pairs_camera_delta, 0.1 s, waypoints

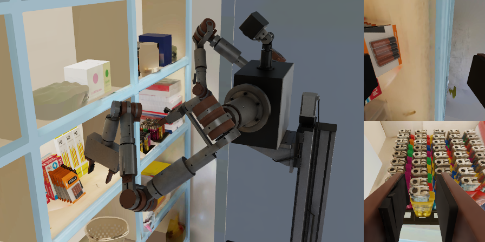R -102 5 2115, -79 46 41, 28 -33 90, 22. L -304 199 1526, -27 85 45, 87 42 -26, 72. Camera 830, 0 -94 -34

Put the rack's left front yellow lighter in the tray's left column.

R: position x=-1 y=-19 z=-8 rotation rx=-0.1 ry=+0.3 rz=-0.5 grip=-8 | L: position x=+0 y=+0 z=+0
